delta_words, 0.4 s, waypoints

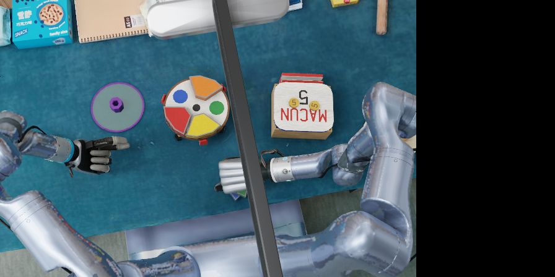R 71 1187 238, 1 100 1, -97 1 -23, 63, tips -12 91 132, -22 140 148, -29 85 92, -45 83 82, -60 78 70. L -206 1105 318, 92 0 39, -1 100 2, 26, tips -3 94 114, 16 116 143, 19 66 66, 34 65 59, 50 71 53. Camera 1221, 0 96 29, 100 0 0

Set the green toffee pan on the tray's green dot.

R down 2 tipaway 0 close 21t500502498i500496500 L right 0 tipaway 0 open 5t500500499i500500500
